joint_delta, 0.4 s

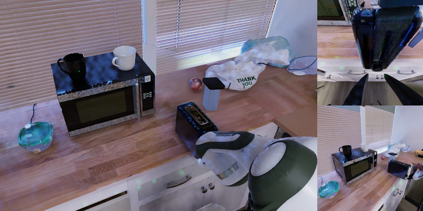R joints 14 -33 -72 -165 7 176 -23, 324 -310 27, 59 -1 -81, -2 -100 0, 49. Camera -191 181 848, 71 -34 -62, -43 -90 0

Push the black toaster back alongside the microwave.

R543508477519513505503501
